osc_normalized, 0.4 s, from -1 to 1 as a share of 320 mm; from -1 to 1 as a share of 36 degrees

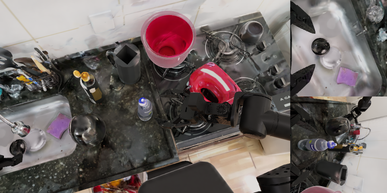R 369 -55 296, 46 75 -46, 85 -52 0, 82. L 409 580 69, 36 -18 -92, -46 -89 0, 95. Camera 156 45 1170, 28 -8 -95, -28 -96 0

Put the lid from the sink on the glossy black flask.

[0.000, 0.000, 0.000, 0.000, 0.000, 0.000, -0.73, 0.004, 0.005, -0.011, -0.002, -0.006, 0.018, -1.00]
